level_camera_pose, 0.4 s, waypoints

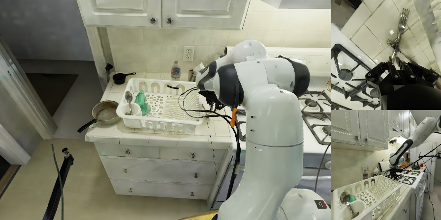R 279 795 793, 0 100 0, -72 0 69, 23. Camera 837, 0 71 71, 100 0 0
R570699448500600500428500569023

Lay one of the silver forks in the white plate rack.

R569707448500600500441500581039
